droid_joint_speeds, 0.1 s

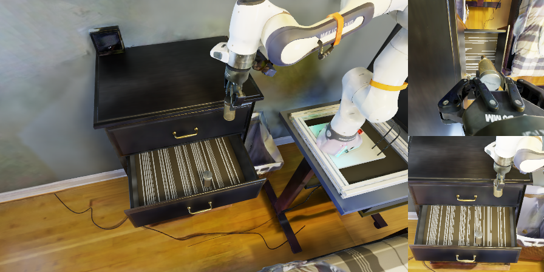R joints -9 -7 2 -116 3 113 -9, 535 -56 68, 5 3 -100, -1 100 3, 44. Camera 785 508 658, -16 -59 -79, -97 24 2

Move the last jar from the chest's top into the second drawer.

[0.05, 0.05, 0.07, -0.20, 0.01, 0.25, 0.12, 0.95]
